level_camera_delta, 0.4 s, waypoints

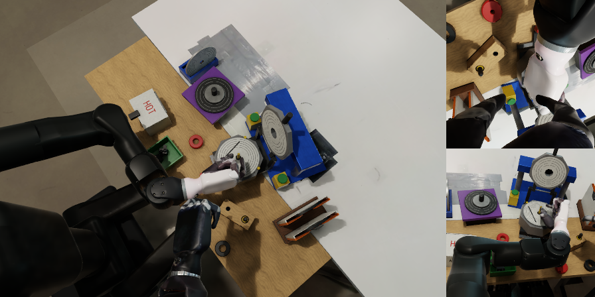R -47 691 53, 22 89 40, -32 -32 89, 32, tips -19 82 182, -20 131 191, -27 87 128, -44 92 126, -64 97 121. L 26 793 199, 38 30 87, 92 -2 -39, 20, tips -2 105 163, -4 150 168, 13 111 115, 30 104 112, 46 110 111. Camera 917, -1 96 27, 100 1 0

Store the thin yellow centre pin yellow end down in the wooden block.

R500500500500500500507t500501500i500499500 L498514489504501500505i500500500
